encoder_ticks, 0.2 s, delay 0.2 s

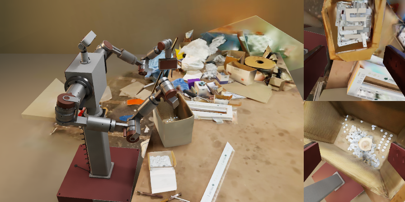R joints 164 -101 -87 -68 30 125 -14, 551 -73 318, 12 52 -85, 72 -63 -28, 75. L joints -137 -66 115 -103 -49 132 -144, 509 480 213, 0 0 -100, 97 25 0, 62. Camera 584 -1497 1311, -9 82 -56, 99 10 0
3916,901,1056,1271,2388,3475,1885,75,486,1300,3357,880,1486,3549,415,62

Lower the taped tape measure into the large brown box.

done
